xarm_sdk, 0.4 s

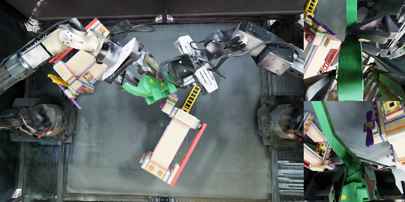R 110 -21 296, -26 60 -75, -88 -46 -6, 24. L 92 34 353, -35 -78 -51, 24 -61 76, 57. Camera -6 5 862, 10 6 -99, 0 -100 -6
right.set_servo_cartesian([110.5, -20.7, 295.7, -175.3, 40.8, -59.2])
right.set_gripper_position(333)
left.set_servo_cartesian([92.3, 33.6, 352.9, 124.2, 23.8, -8.8])
left.set_gripper_position(800)

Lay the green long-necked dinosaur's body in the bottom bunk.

right.set_servo_cartesian([110.5, -20.8, 295.7, -175.2, 40.8, -59.2])
right.set_gripper_position(0)
left.set_servo_cartesian([93.5, 33.2, 348.8, 124.6, 24.0, -7.9])
left.set_gripper_position(0)
